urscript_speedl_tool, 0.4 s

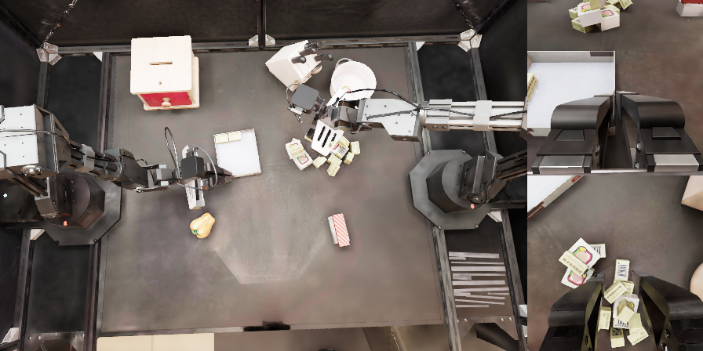R 118 827 300, -35 92 20, 43 -3 90, 26. L -88 890 196, 90 43 14, 15 -1 -99, 1. Camera 917, 0 98 22, 100 0 0

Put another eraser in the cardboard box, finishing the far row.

speedl(in_tool([-0.032, 0.007, 0.029, 0.01, 0.00, 0.18]), a=5) # right
rq_move(145) # right
speedl(in_tool([0.000, 0.000, 0.000, 0.00, 0.00, 0.00]), a=5) # left
rq_move(255) # left
